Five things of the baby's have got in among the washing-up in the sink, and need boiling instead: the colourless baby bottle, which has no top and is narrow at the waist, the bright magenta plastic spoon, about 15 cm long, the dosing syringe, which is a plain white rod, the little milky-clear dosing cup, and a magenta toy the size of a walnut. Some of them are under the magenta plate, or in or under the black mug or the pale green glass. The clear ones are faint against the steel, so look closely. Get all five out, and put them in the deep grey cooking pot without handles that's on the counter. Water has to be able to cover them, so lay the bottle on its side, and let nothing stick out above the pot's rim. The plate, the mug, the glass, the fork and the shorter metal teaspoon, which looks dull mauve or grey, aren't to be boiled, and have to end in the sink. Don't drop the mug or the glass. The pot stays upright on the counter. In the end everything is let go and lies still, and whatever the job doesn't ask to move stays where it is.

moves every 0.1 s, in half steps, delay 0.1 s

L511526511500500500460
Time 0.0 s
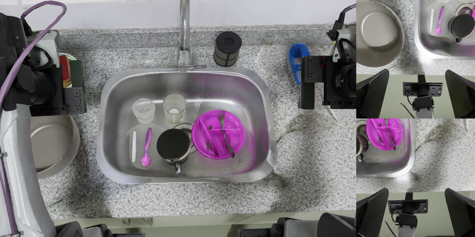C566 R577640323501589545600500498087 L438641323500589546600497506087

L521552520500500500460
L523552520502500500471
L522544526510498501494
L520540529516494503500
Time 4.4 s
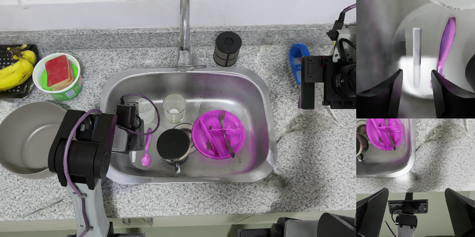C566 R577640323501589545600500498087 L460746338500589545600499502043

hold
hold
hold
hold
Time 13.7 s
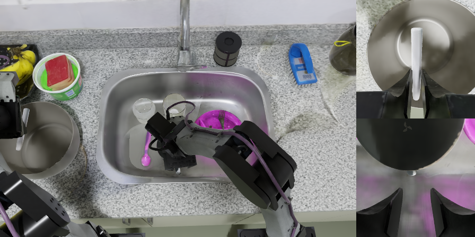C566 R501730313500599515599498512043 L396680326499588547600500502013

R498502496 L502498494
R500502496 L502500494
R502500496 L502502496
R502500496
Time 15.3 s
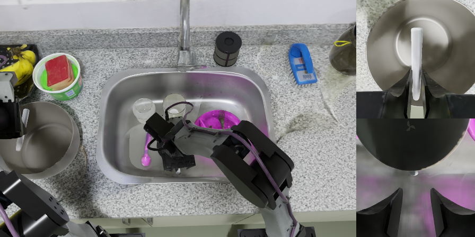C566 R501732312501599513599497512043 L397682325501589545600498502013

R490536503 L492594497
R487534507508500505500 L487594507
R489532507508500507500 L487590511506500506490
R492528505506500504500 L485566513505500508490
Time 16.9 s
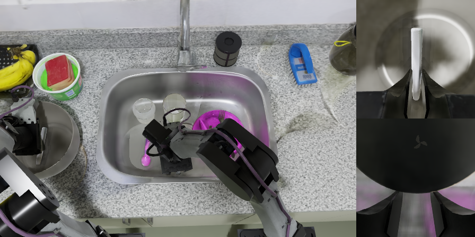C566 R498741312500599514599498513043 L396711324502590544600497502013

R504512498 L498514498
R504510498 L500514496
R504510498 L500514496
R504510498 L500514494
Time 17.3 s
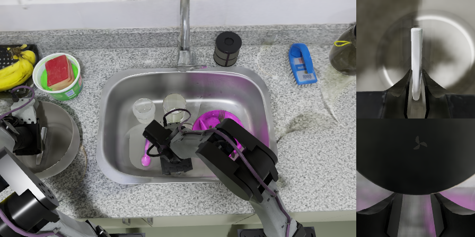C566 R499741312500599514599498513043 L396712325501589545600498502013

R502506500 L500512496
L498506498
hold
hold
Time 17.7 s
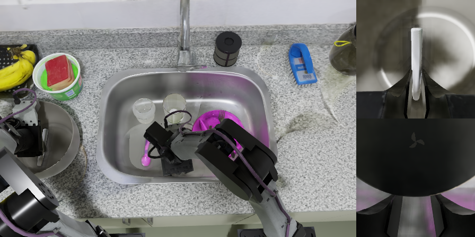C566 R499742311499599515599499512043 L396713324501589545600498502013

hold
hold
hold
R502500500502500500460 L502500498500500500519
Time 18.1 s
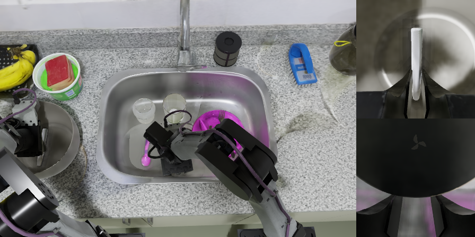C566 R499742311499599515599499512043 L396713324501589545600498502013

R502500502502500500460 L502500498500500500519
R502498502502500500476 L502500500500500500516
R500496502500500500493
R500496502500500500492
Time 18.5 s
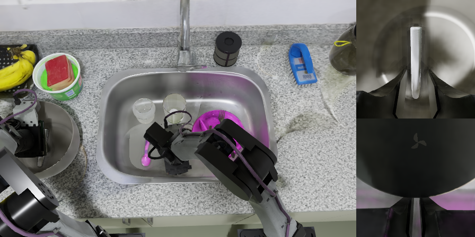C566 R499743311499599515599499513008 L396713324501589545600498502030

R500496502500500500492
hold
L500468502
L500438502
L500432502
L508408505504500502500
L522398504
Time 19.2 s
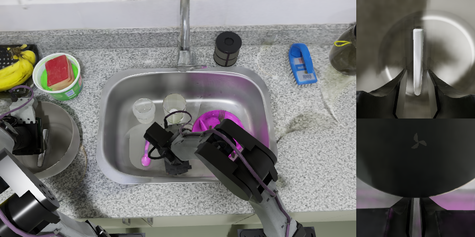C566 R499743311499599515599499513008 L395708325500589546600499502030

L528406500502500500500
L542406505504498500500
L558410506504498500500
L558420506
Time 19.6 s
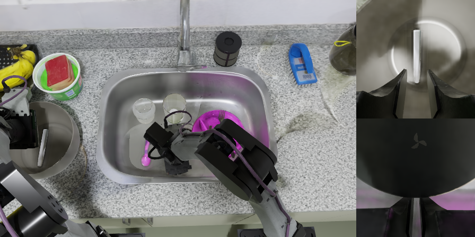C566 R499743311499599515599499513008 L398696326499587549600501501030

L560418508504496500500
L562420506504494500500
L560428504504494500500
R500482502 L568432505504494500500
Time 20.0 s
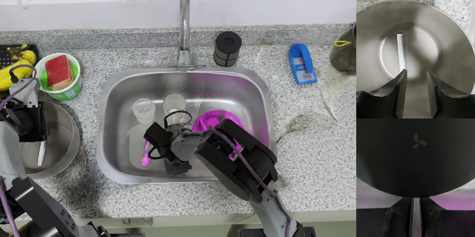C566 R499743311499599515599499513008 L408687329500585552600500499030

R500468504 L572436505504492500500
R498462504 L566444503502492502500
R493448508 L572454501500492500500
R489436513504500504492 L574464499498490500500
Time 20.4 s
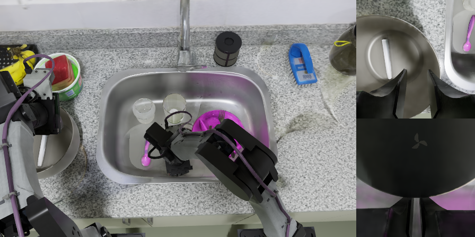C566 R502741309504599512599495513008 L421680332502584554600499498030

R481434519507500509492 L568472499498490500500
R474426526509500511492 L570486497498490500500
R472426530511500513492 L567500495496488500500
R472428530511500511492 L565510493496488500500
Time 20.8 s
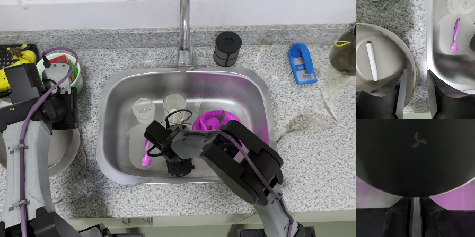C566 R502736309505599511599494513008 L432680333503585553600498497030

R476442526509500511492 L540504495498488502500
R478446525509500511492 L526500500504486504500
R480450525509500511492 L520496505508488507500
R478448525509500511492 L524498506508490507500
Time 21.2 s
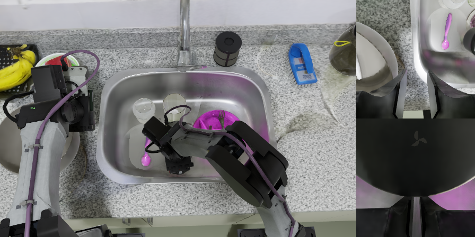C566 R502732309505599510599494513008 L439684332503587550600497499030

R476448528511500513492 L522494508508492505500
R474448530511500513492 L515490509510492505500
R474450528511500513492 L513490509510492505500
R476452528511500513492 L513490509510492505500
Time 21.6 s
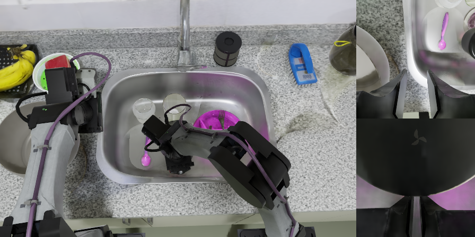C566 R501730309505599510599493513008 L443686332503587549600497500030

R476454528511500513492 L511488509508494505500
R476454528511500513492 L511488509510494505500
R476456528511500513492 L507488509508494507500
R476458528513500513492 L504488506508494507500
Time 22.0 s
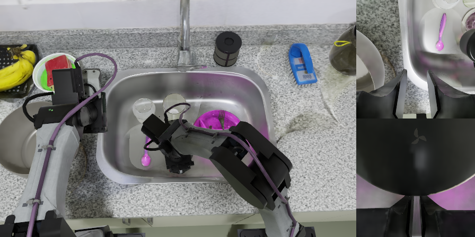C566 R502729309506599510599493513008 L445687332503587549600497500030

R476460528513500513492 L500484506508494505500
R476462528513500513492 L496484506508494505500
R476464528511500513492 L496484506508494505500
R476464528511500513492 L498484506508494505500
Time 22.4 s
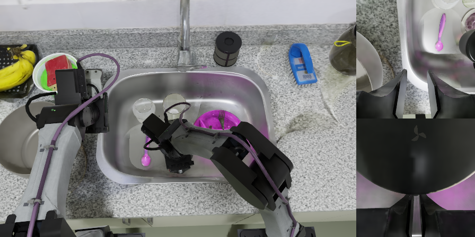C566 R501728309505599510599494513008 L445686332502587550600497501030

R478466527511500513492 L498486506508496505500
R482476521509500509492 L500490504506498502500
R489490511506498506492 L498496502
R494502506
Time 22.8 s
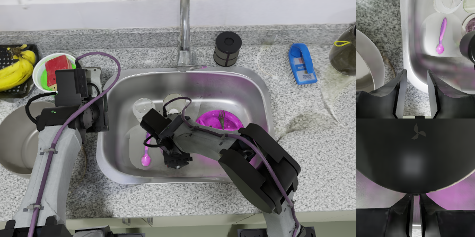C566 R499723312500599515599498512008 L445685333500585553600499502030

R498506502
R498506502
R498506502
R498506502
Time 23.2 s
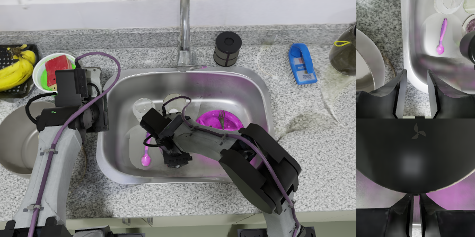C566 R499723312500599515599498513008 L445685333500585553600499503030

R500506500
R502506498
R502506498
R504506496
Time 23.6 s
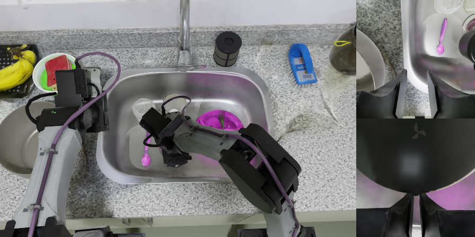C566 R498723313499599516599499513008 L445685333500585553600499503030

R504506494
R504506494
R504506494
R504506494
R504506496
R502504496
hold
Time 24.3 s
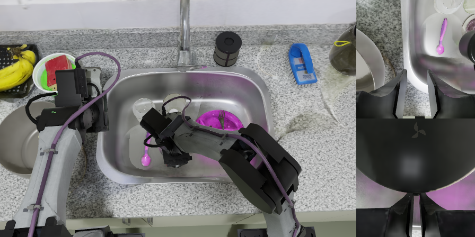C566 R499723313499599515599499513008 L445685333500585553600499503030

R502504498
R510504499500488498492
R520506501502476500492
R528506504504462500492
R529502510506454502492
R521496518510448507492
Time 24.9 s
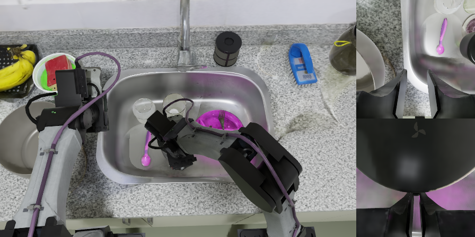C566 R505728311501599513596496526008 L445685333500585553600499503030

R512492525511446511492
R508496531513444515492
R508500533513442515492
R506506532513442515492
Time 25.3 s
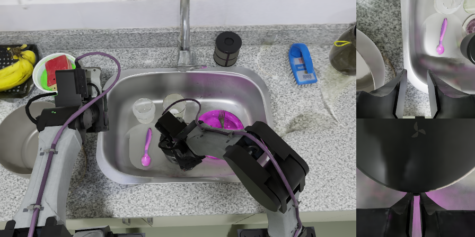C566 R510730313495599514587497549008 L445685333500585553600499503030

R502508534511440515492
R497512536511440517492
R495516538511440519492
R494526534509446517492
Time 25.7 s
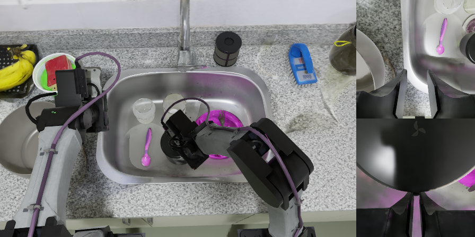C566 R515733317488598514572498570008 L445685333500585553600499503030

R490530525507452515492
R487534519505460512492
R485536509501472510492
R484532505499480510492
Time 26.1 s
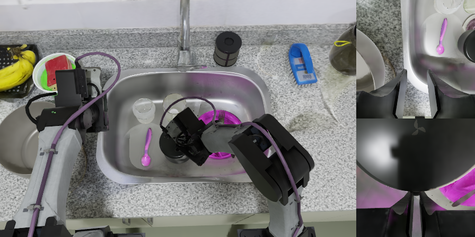C566 R516737320483597515557498582008 L445685333500585553600499503030

R484528503499488510492
R482526503499490510492
R484528501499492510492
R484528501497494510492
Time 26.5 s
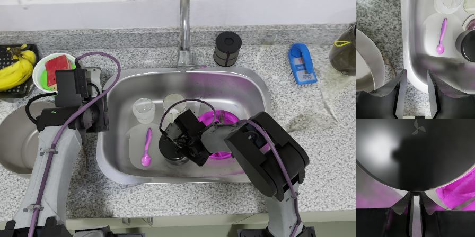C566 R516740321482597515554497584008 L445685333500585553600499503030

R484522499497496508492
R486518497495496508492
R488516495496496506492
R488516493496496506492
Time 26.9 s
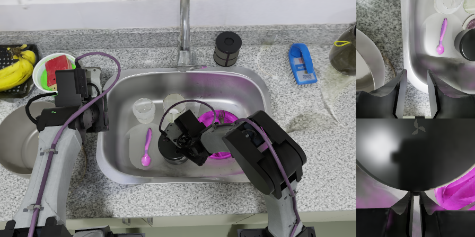C566 R515741322480597516553497585008 L445685333500585553600499503030

R491516491494498506492
R491516491494498506492
R493514491494498504492
R497510490494498502492
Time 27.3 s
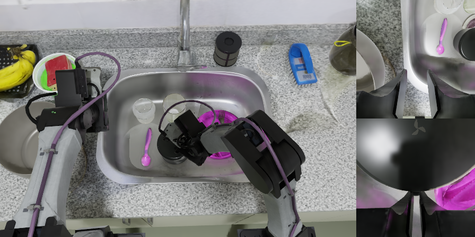C566 R514742322478596516553498585008 L445685333500585553600499503030

R499508490
R501506490
R501504490
R501504492
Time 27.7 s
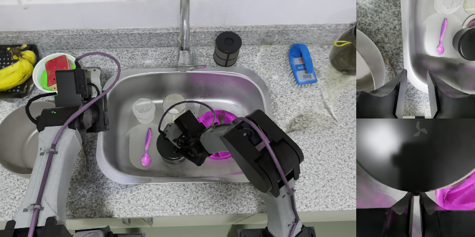C566 R514743322477596515552499585008 L445685333500585553600499503030

R503502492
R503502492
R502502494
R502502494
R502502494
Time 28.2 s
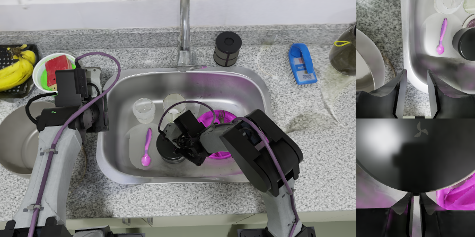C566 R514743322477596514552500585008 L445685333500585553600499503030

R502502494
R502502494
R502502496
R502502496
R502502496
R502502496
R502502496
R502502496
R502502496498500500530
R502502496498500500530
R502500498500500498524
R501490510506502498500
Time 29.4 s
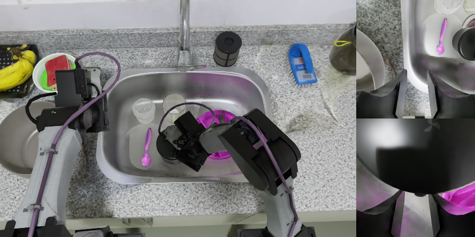C566 R514744319477597510552503586037 L445685333500585553600499503030

R499488514508502501500
R499488516508502501500
R499490514508502501500
R499498516512502505500
R497504514513502509500
R497508514513504511500
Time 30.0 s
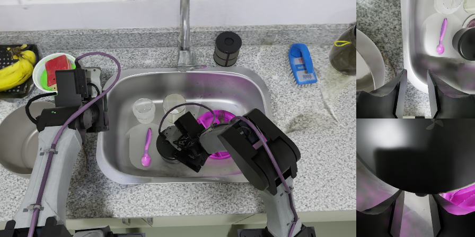C566 R514745319476597511552503586037 L445685333500585553600499503030

R495508518515504515500
R490508523517504517500
R488510521515504519500
R485510519515504519500
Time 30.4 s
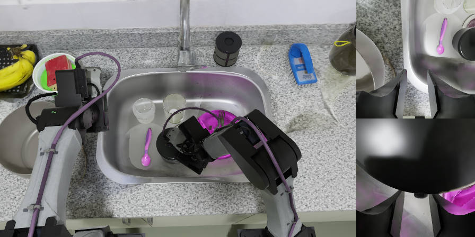C566 R515747319473595516553501585037 L445685333500585553600499503030

R483506517511504517500
R487504511507502513500
R489504509503502508500
R494506504502500506500
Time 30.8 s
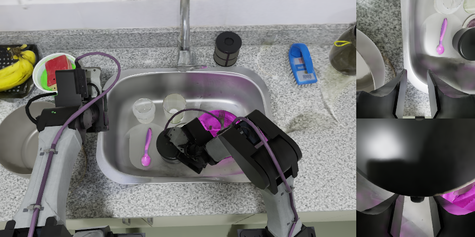C566 R514747321469593520553499585037 L445685333500585553600499503030

R494506502500500506500
R494506502500500506500
R496506500
R500508498
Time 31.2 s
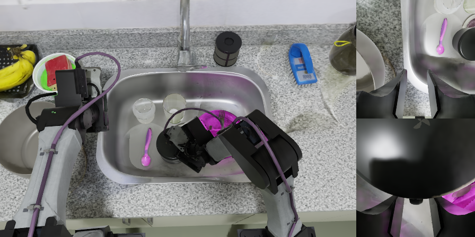C566 R513747322467592521554500584037 L445685333500585553600499503030

R502508494
R502506494
hold
hold
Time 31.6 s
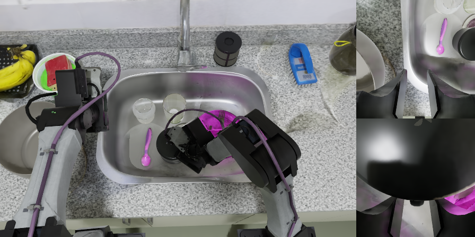C566 R513748321466592520554501584037 L445685333500585553600499503030

hold
R500500500500500500462 L500500500500500500512
R500500500500500500462 L500500500500500500512
R500500500500500500481 L500500500500500500507
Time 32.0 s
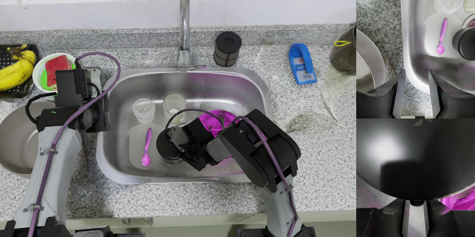C566 R513748322466592521554501584009 L445685333500585553600499503042

R500500500500500500492
R500500500500500500492
R500500498500500500492
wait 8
R500470500
R500440500
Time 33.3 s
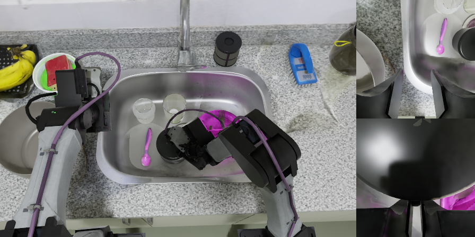C566 R514748321466592520554501584009 L445685333500585553600499503042

R500442500
R498418504 L514520503498500500500
R493404510 L526540508
R487410519508500505492 L524538508
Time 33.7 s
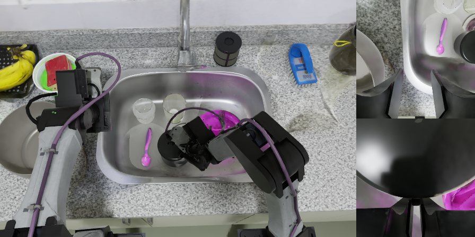C566 R516743318470594515554504584008 L447686333500585552600499501042

R498400528513500509492 L523540514498500502500
R514398527515500509492 L519542519498498502500
R526394524515500509492 L521550520
R542398523517504509492 L521556516494498502500
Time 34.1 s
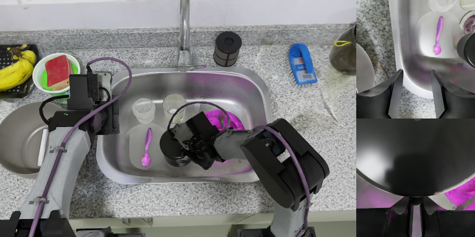C566 R521731318470594517557503582008 L451693334502586551600499498042

R551406520519508509492 L521554518494496502500
R557414514517512509492 L523554520496498502500
R537430517515506509492 L515544515
R536430523519508509492 L513544513496496502500
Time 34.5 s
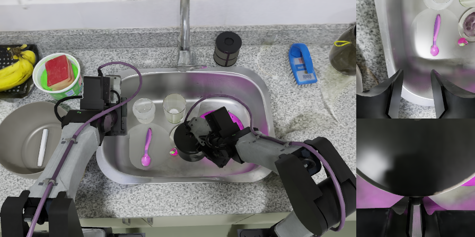C566 R530723316472593522565502576008 L455699335503587548600498497042

R540426525521510510492 L515546515496496504500
R557420522523516510492 L521556516496498504500
R540428527523512510492 L515548509
R540428529524512508492 L513548509496498502500
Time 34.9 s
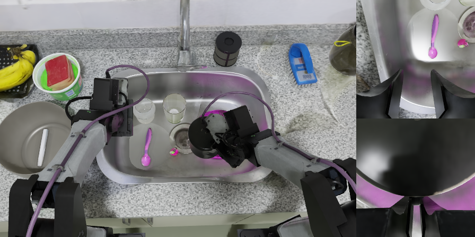C566 R540717316473592528573500568008 L458705336503588547600499496042

R546430527522514506492 L515548513
R560424524522518506492 L521558514496498502500
R544430527524514504492 L516548507494498504500
R544430527522512504492 L515546509
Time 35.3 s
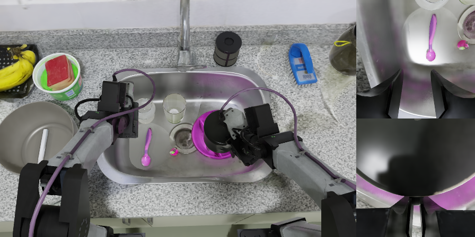C566 R549711317476591535581499558008 L460712337503589545600499495042

R552430526518514501492 L515548511498498502500
R568424527518520501492 L517558511
R552426534520514499492 L512552505
R549414542524510500492 L514550505498498502500
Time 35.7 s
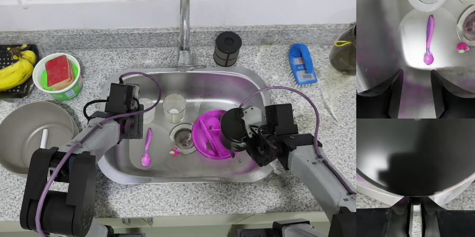C566 R559708314481592535588500547008 L463718338504590544600499494042

R555406548524512500492 L515550509
R571400549522516498492 L519560509500500502500
R555410548524510498492 L514552505
R555418542520506497492 L514552505
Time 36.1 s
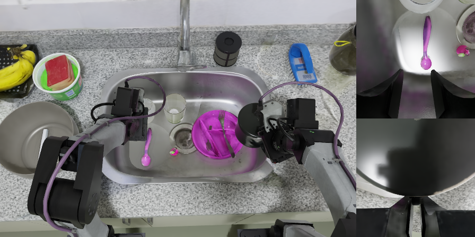C566 R568702316486592537593500536008 L465724339505590544600499492042

R564424535516506499492 L513552509502498502500
R580422534514510499492 L518560507
R562432536516506497492 L512552501
R560448534512496497492 L510550505500498502500
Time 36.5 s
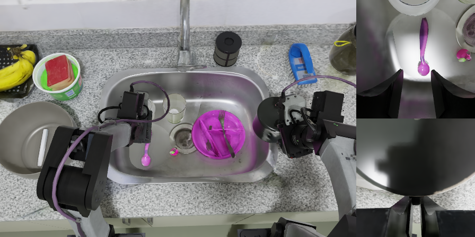C566 R580696316490592537597501525008 L468731340505589544600498491042

R564462529508490499492 L510552507
R578466530508488499492 L512560505500498504500
R568462533512490497492 L510554501
R556460534516486495492 L508546501
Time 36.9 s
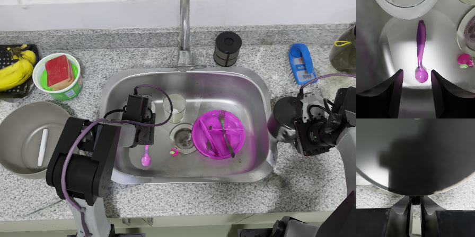C566 R589698316489594532597503522008 L470737340506589544599499490042

R546462535518484497492 L506540504500498502500
R542464535518484497492 L504540502
R544466535516488497492 L504540498
R536464535518488497492 L506534500
